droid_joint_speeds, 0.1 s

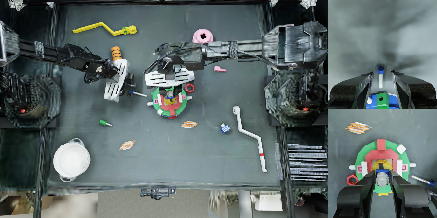R joints -8 23 -3 13 72 73, 3 -25 97, -22 -3 -98, -11 99 0, 22. L joints 13 7 45 -23 21 -132, 46 115 19, -8 -35 -94, 97 -26 2, 27. Camera -264 -1 990, 24 0 -97, -1 -100 0

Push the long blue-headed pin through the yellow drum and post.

[0.00, 0.00, 0.00, 0.00, 0.00, 0.00, 1.00, 0.02, 0.03, -0.01, -0.05, 0.05, 0.08, 0.58]
